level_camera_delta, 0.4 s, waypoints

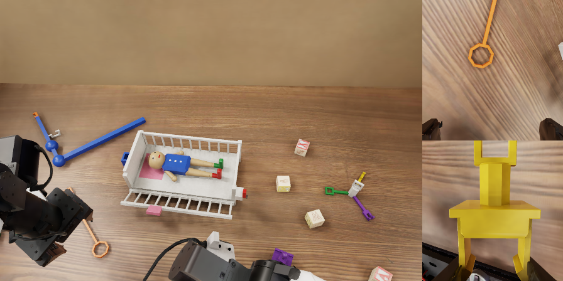R -52 615 105, -44 89 12, 89 45 -8, 38. L -276 551 211, 7 98 18, 59 -19 79, 63. Camera 703, -3 80 61, 100 4 0

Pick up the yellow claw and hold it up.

R504483506512484518489 L569480487505538479499
